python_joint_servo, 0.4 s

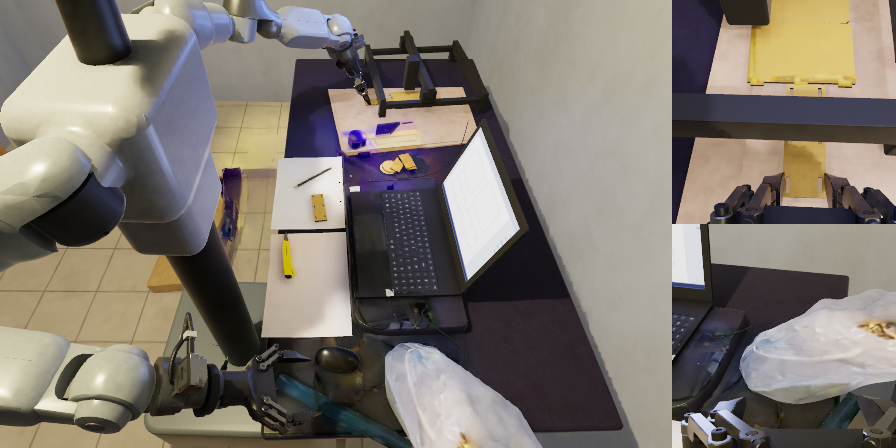R joints 44 -62 -106 138 41 -19 -17, 301 -331 202, 80 22 -56, 27 -96 1, 89. L joints 37 -22 1 -37 -43 34 37, 424 763 24, 43 6 -90, 15 -99 0, 35. Camera 345 -538 901, -2 62 -78, 100 3 0
right.servo_j([0.761, -1.079, -1.847, 2.416, 0.719, -0.331, -0.302])
right.gripper.move(0.089)
left.servo_j([0.640, -0.391, 0.014, -0.651, -0.758, 0.596, 0.652])
left.gripper.move(0.035)

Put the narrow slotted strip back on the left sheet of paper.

left.servo_j([0.964, -0.254, -0.096, -0.849, -0.995, 0.557, 0.562])
left.gripper.move(0.024)
